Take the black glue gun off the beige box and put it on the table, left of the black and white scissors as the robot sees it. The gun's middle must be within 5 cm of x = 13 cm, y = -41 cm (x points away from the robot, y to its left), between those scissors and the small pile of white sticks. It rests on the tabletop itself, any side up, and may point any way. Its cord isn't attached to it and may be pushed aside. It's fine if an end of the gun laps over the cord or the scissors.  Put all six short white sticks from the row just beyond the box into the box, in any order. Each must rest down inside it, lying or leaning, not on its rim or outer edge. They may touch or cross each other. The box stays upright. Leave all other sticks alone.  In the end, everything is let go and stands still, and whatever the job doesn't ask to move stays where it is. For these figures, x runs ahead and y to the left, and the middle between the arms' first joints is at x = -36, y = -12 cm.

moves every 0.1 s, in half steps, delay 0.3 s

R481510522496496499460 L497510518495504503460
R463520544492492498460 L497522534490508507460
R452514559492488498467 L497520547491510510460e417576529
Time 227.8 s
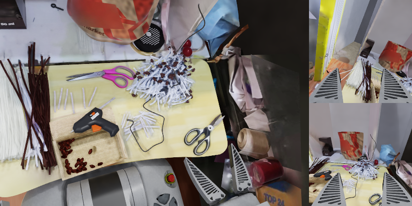C568 R574643265474537589596498529119e598605106 L447640232473533591587467537119e505606079

R470500541498492499493 L497508532496506507460e426542511
R468500541497492497500 L502510532494508507464
R457516544489488495500 L500520537490510507487
R444514553489484495500 L499522548490512507500
R463500537496490499500 L499510533495506505500e451538534
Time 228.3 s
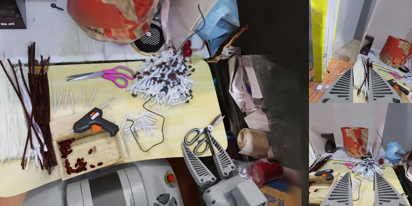C568 R566649274469544584594498535066e599622121 L446645239476539589590475535030e493617085

R460506532491488495500 L499512535493506504500e446540545
R446522531482482491500 L500524544488510507500
R449512534488484492500 L498518545490510507500
R452512532493480494500 L501518550488510507500
R468510518488488492500e625486653 L501512534491508504500
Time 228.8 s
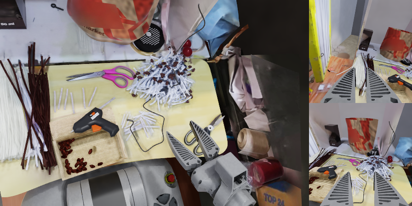C568 R555655282462556574588498547066e602638146 L445651248481546587594483530030e480629096

R475514524480490484500e636466706 L502512544490510506500
R467518520473484478500e635438745 L504524551484510506500
R463524523464478471500e616416777 L504526561479512507500
R461528522460472466500e598392797 L500522560478510506500e331470607
R466526526455470460500e576368801 L490528559471510508500e317446619
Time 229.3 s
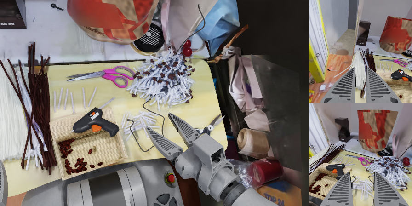C568 R542658286454561565582500558066e611641173 L446657258485555582596490524030e466637115

R481524530454470456500e550348796 L489530563466510509500e333438646
R498520539455472452500e519338775 L484528566464510509500e262336637
R511512551459474453500e494332745 L478524564462508510500e233224654
R512498561466478457500e476330707 L449534550457500511500e276194662
R516482561481488472500e484366639 L408536524463488515500e350246622
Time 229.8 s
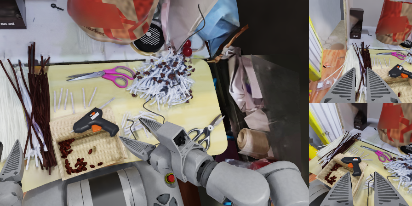C568 R524667280451579536566506575066e619629208 L456662271495565576599492514030e439627136

R502476552487490480500e473386605 L368522526469480516500e411294604
R482474541491490487500 L393488543482484514500e460362584
R470482519490488491500 L453464556492494506500
R481486516495492495500 L484466543
R485484517499494498500 L493478531499500502500
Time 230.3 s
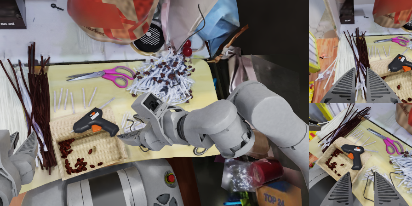C568 R523671284467594511556510582066e614605239 L453672276494583555599499512030e411591161

R487498503495492496500e480458526 L504500514494502500500
R485498502493494494500 L503494519494502500500
R482490512497496497500 L501490519496500499500
R484494504497494497500 L501490517496500499500
R491498502495494496500e483466518 L503498511494502500500
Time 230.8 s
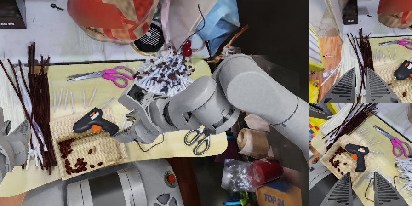C568 R520672284471596503551512585066e608595247 L452670282493585551599501512030e410582172

R489496503495494496500 L503496513
R487492509 L503494513498500499500
R493496504 Le501480513
Re498484506 Le500480508
Re499484504 L496488507
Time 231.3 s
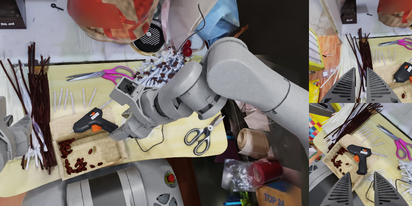C568 R516671285473596498547515587066e603588251 L453670285494588548599501511030e411579178

R498492508 L499494502
R497494503
hold
hold
hold
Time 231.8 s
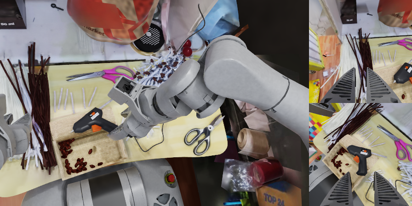C568 R517672285474596498547515587066e603587251 L452669285494588548599501512030e411576179

hold
hold
hold
hold
R491522502497500497500
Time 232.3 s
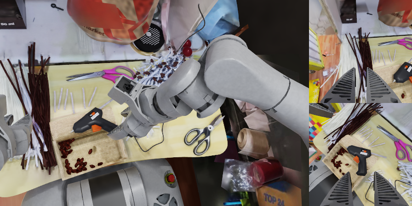C568 R517671285474596498547515587066e602586251 L452670285494588547599501511030e411576179

R484538506495500496500
R482544503493502496500
R488540497493502496500e473488507
R495530496e485478508
R486506513
R488508507
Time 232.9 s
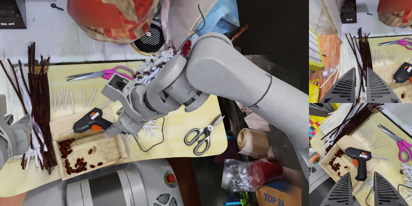C568 R515680284477597493548518586066e597587252 L452670285494588548599501511030e411576179

R495516503
R498518499e498478506
R501518498e498472506
R490496512
R490500506
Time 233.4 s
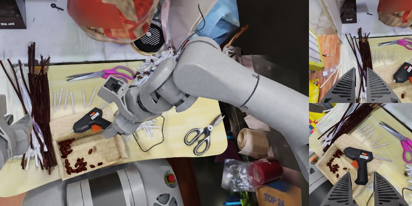C568 R514685284477597493548518586066e595585253 L452670285494588548599501511030e411576179

R496510499
R498508499e495482505
R501508498e495482505
R493492509
R495496503
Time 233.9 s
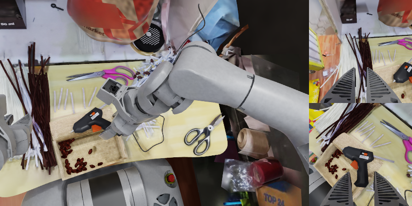C568 R513686285477597493548518586066e595582253 L452670285494588548599501511030e411576179

hold
hold
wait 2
R500500500501500498460 L500500500500500500488
R500500500501500498460 L500500500500500500488
R504500501501500498460 L500500500500500500495
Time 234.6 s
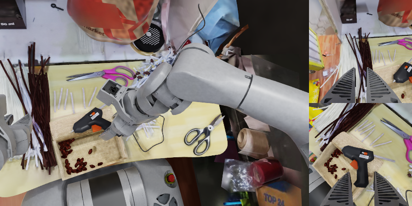C568 R512685286476597494548517586066e595580254 L452670285494588548599501511030e411576179

R504500501500500500460
R504500501500500500460
R502500499500500500460
R514474502500492500490 L506504510498500499500
R526448505502486501490 L512510518494500500500
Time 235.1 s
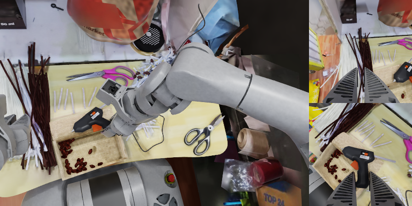C568 R512685286476597494549517586040e596579254 L452670285494588548599501511017e411576180

R527440508503488503490 L513510520
R545464510503480505490 L514506525496500501500e515480542
R564486516505470505490e563464491 L513512527494500500500e518474547
R547496509503478505490e548468493 L507490535
R537486515504478507490 L510496532498498499500
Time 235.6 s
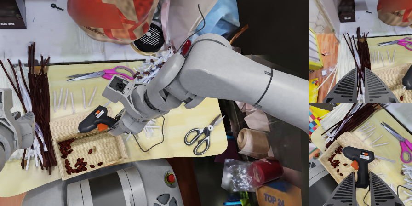C568 R518677287476597493538516591040e601574254 L455674287494590543599501511017e414576185

R551492516506470508490 L514510525494498498500
R543494510504478507490 L511508520e519472534
R541492509502478507490 L513508520496500501500e523466537
R556496514504470507490 L510490540498498499500
R542496512502478507490 L512494530
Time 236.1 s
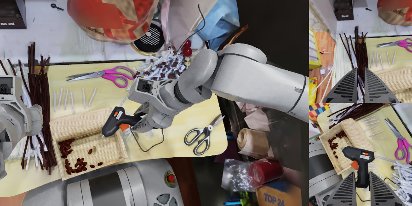C568 R531677289475596490518515597040e613569251 L457675292495592540599500513017e418574193

R540494511504476507490e539508480 L513508520496500501500
R558498514504468507490e542512474 L514514523494500500500e534476541
R545502502500478506490 L514510518e530468535
R548504505502478507490 L510494532500500500500
R560504508504470507490 L512504532498500499500
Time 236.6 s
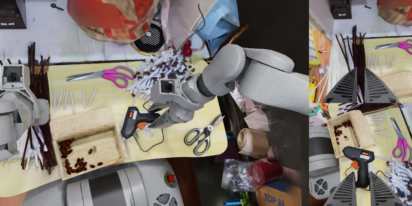C568 R544676292473596487494511599040e622568247 L460678297494593536599501514017e424569201

R549502510503478505490 L513510520
R549498511503478505490 L512516516496500501500e534488528
R561500511505470505490 L509520519e541486532
R552504506503478505490 L510504524
R551508504501478504490 L511508522498500499500
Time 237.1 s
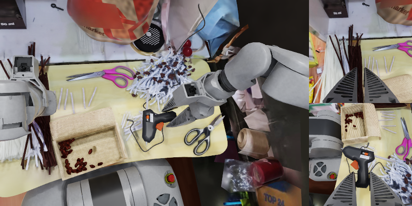C568 R556677294472595484473508596041e629570242 L463681302495594533599500514017e431566209

R565512506503470505490 L509522519
R553512504503476505490 L509520513
R543528504501480504490 L507524506
R546544507501478504490 L504528507498500501500e532504519
R545546502501478502490 L504526507e534502520
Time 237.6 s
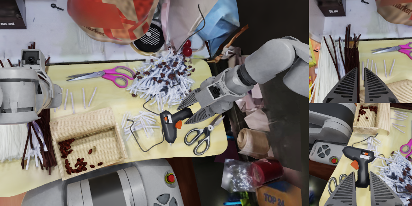C568 R570677297472594481451504587041e631573240 L465684308495595531599500515017e439565214

R524548496502486501490 L506514514
R507546496500494500490 L505514512
R501542496 L500520506
R499536498 L501520502498502501500
R497524497e488504507 L500516500
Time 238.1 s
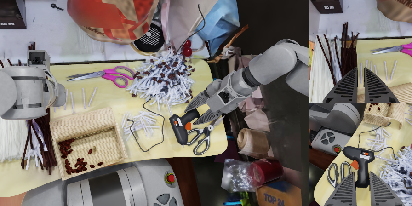C568 R579688298473594478439501579041e628580241 L466689310495595531599500515017e445566218

R497518497e490500507 L500514500
R495510505 L500518500
R493510504 L500518500
R497514497 L499516498
R497514495 L499514498
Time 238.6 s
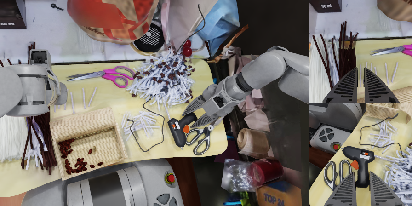C568 R579694298474594478439501579041e625583242 L467692311495595530599500515017e448568219

R497514495 L499514498
R495514496 L499514498
R495510496 L499512498
R492504498 L499510496
R494500498 L499508496
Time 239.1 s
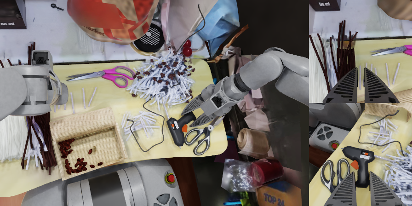C568 R580697298474594478439502579041e624584243 L467694312495595530599500514017e450569220

R494500498 L497506495
R494500498 L497506497
R494500498 L497506497
R496500501 L499504496
hold
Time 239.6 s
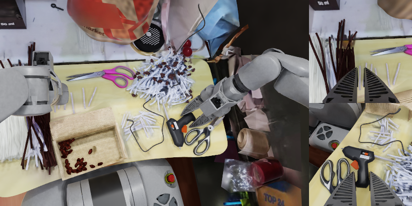C568 R579697298474594478439502579041e624585243 L467695312495595530599500514017e451569220

hold
hold
hold
R498500499500498500515 L496506501500498500493
R500500500500498500515 L498510499500498500493
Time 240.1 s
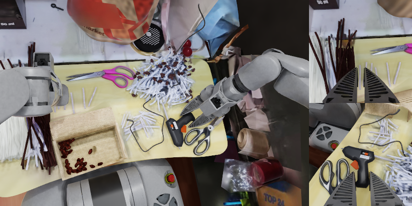C568 R579698298473594478439501579041e624585243 L467696311495595530599501514017e451570220

R501500498500500500514 L500512500
L501512502
L501510502
R503500503 L504510501
R503500503 L501508502
R503500503 L501506502
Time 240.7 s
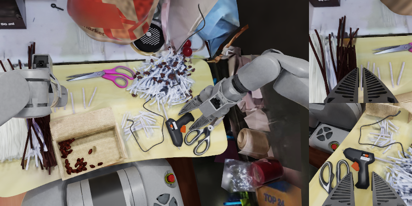C568 R578698297473594477438501579054e624585243 L466698311494595529599501515010e451571220

hold
L504500501
L503500503
hold
hold
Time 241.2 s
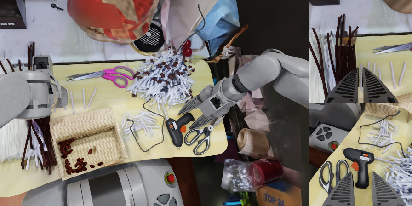C568 R579697298473594478439501579054e624584243 L466700311495595529599501515010e452571221

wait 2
R505478505 L502500501500502500490
R512458510 L500500500500500500490
R510454509 L497468503500502500500
R505458505 L495440505
R501460504 L493420510
R499474502 L493446509
R501468502 L516444486500504500497
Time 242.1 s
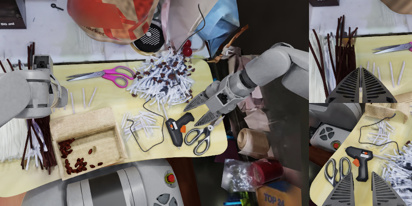C568 R582690300474594478439501579054e625582243 L466695311495595529599501514003e450569220

R503454503 L540430459500508500497
R502450507e505466504 L548444453502506499497e440480469
R500456506e503468505 L544474452
R497454512 L548496447501502498497
R495470505 L533500464
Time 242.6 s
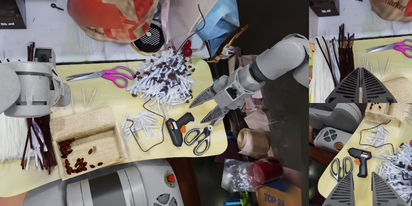C568 R584683300474594478439502579054e627578242 L471682307496595529599501510003e443563217

R495488496 L533498464498502499497e495478496
R493496494 L542498454e499474498
R495498495 L551486458502504499497
R495498495e495484505 L532490476
R495498495e494482507 L530496467
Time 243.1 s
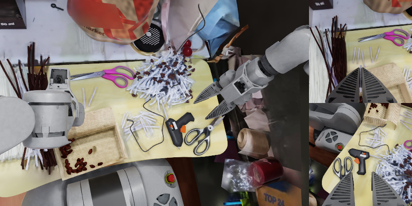C568 R584676303474594479439501579054e628573243 L480682295496596529600501508003e437562213

R489490509 L542498454500502500497e506472502
L553500442e511468505
R503502497 L537484479
R505504497 L534502476502504501497
L538522461e518494511
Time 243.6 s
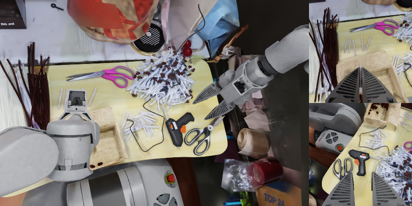C568 R583676302473594478439501579054e627572243 L490682284497596529600501506003e436559213

Re494484507 L544530454500504500497e525492515
Re494482507 L533508478
R494492507 L519516493
L507530498500502500497e523492513
L505536495e529488514
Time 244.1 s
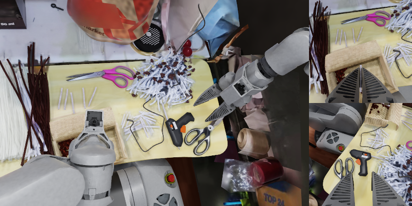C568 R584677301473594477439502579054e627571244 L499685276498595530600501504003e440556215

L507516506
R502502499 L507514506
L504516501
Re492486506 L502516499e525482509
Re492484506 L502512499501502498497e528474510
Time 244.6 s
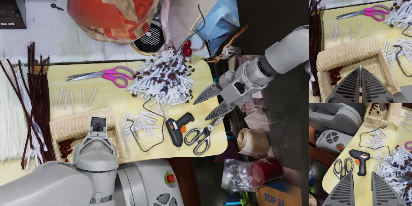C568 R584676302473594478438501579054e626569244 L501692274498595530600501503003e445556217

R496494505 L505498512
L504500507
R504502499 L501508502
L502508501e521488508
R503502497 L500504500e521486506
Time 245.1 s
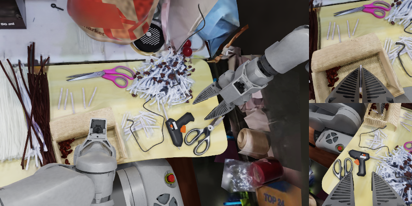C568 R583676302473594478439501579054e625567245 L501695274499595530600501502003e449554219

L504492509
L503494505
hold
hold
hold
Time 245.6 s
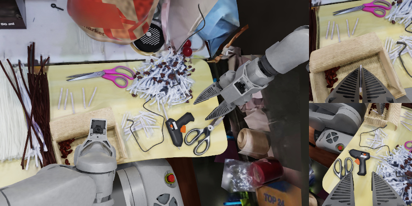C568 R584676302473594478439501579054e625567245 L501696274499595530600501502003e451553220

hold
hold
L500500500500500500514
L500500500500500500512
L500500500500500500510
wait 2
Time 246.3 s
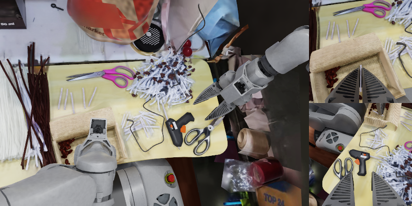C568 R584676302473594478439501579054e625567245 L501696274499595530600501502013e451552220

hold
L497456503
L494414507500502500500
L474418532
L457448548501502502500
L454466552
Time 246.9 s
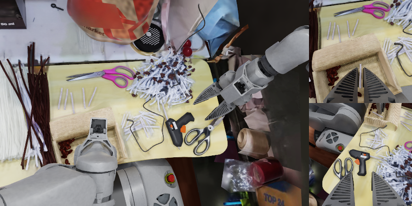C568 R584676302473594478439501579054e625567245 L502691274499596530600500502014e450550219

L456480554500502500500
L453492557
L446498560
L447502558
L448504554
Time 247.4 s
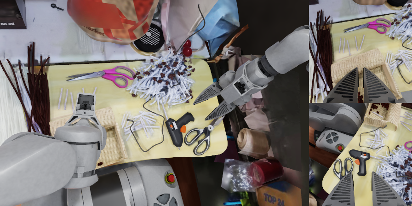C568 R584676302473594478439501579054e625567245 L492681287500595530600500500014e448542217

L448504552499504502500
L448510552
L448516552
L452520547
L463540535e520552516
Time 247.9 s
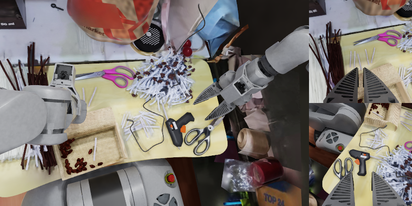C568 R584676302473594478439501579054e625567245 L481680300500595531600500499014e451545218

L473556522e519560516
L482562505
L492550500
L495542496498502501500
L497538495
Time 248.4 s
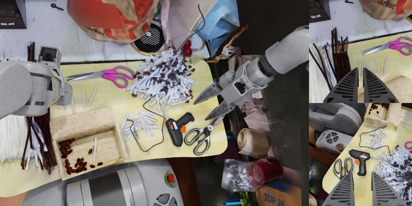C568 R584676302473594478439501579054e625567245 L471688311500595531600500499014e456554222

L495532495
L497524495
L497518497
L497516497
L495518496
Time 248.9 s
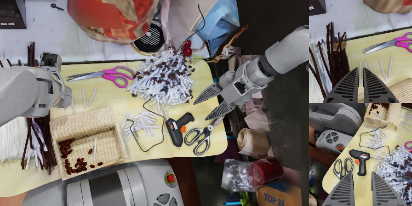C568 R584676302473594478439501579054e625567245 L471695311500595530600500498014e460560223

L494518498
L494516498
L496516499
L496512499
L497508497
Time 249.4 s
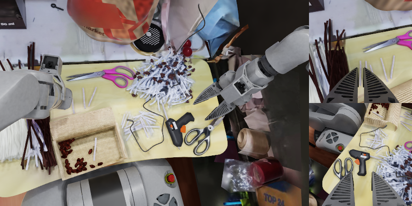C568 R584676302473594478439501579054e625567245 L471698311500595530600500498014e461562224

L494504498
L494504498
L494504498
L495504496
L497504497
L497502497
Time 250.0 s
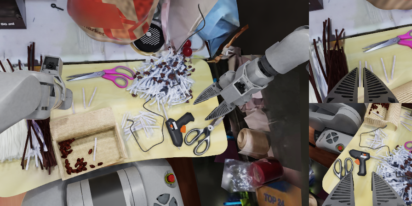C568 R584676302473594478439501579054e625567245 L471699311500595530600500498014e461564224

hold
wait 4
L499500502500502500486
L499500502500502500486
hold
hold
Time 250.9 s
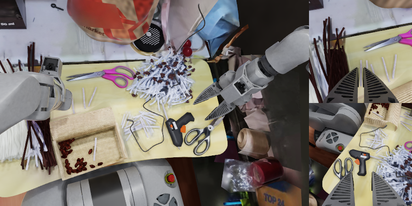C568 R584676302473594478439501579054e625567245 L471700311500595530600501498008e461564224

hold
L499456504
L491410510500498500497
L510392494
L530404467
L544440452e434452469
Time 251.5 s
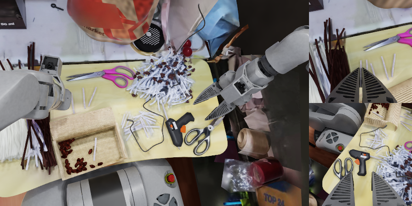C568 R584676302473594478439501579054e625567245 L470695311500596529600501497003e460561223

L544470454502496499497e445480474
L543496443
L529500464
L531494469
L538492459
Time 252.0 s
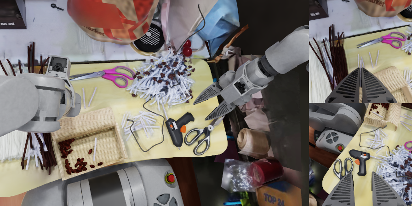C568 R584676302473594478439501579054e625567245 L479681301499596529600502499003e448548218

L550494447
L531492469
L531494469
L538494459502496501497
L550494447
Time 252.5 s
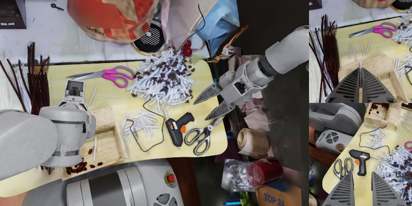C568 R584676302473594478439501579054e625567245 L489681289499596529600501499003e444547216

L534494468
L529510469e519484505
L536522460e528488512
L546520461
L529512477
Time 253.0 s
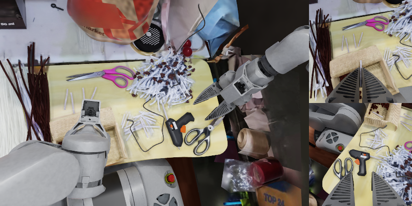C568 R584676302473594478439501579054e625567245 L496682279498596529600502500003e444547215

L510526486
L504534495e528502512
L503536497500498500497e532500513
L507520506
L505516505
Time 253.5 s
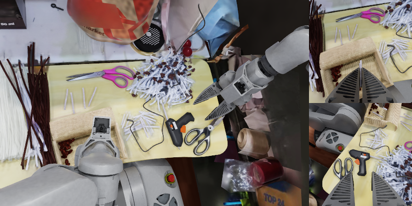C568 R584676302473594478439501579054e625567245 L502689271498596529600501500003e448548218

L504518499
L502514501e517496505
L501512502e519494505
L504506507
L503508505
